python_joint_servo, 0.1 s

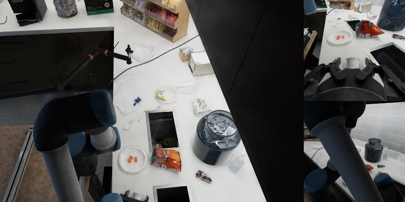R joints -257 -73 129 -99 -66 -160, 283 -182 30, 24 75 -61, 95 -31 0, 85. Camera 327 -510 1128, 4 64 -77, 100 -4 1
arm.servo_j([-4.484, -1.266, 2.258, -1.729, -1.150, -2.784])
arm.gripper.move(0.085)

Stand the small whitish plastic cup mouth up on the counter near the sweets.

arm.servo_j([-4.408, -1.435, 2.378, -1.987, -1.227, -2.616])
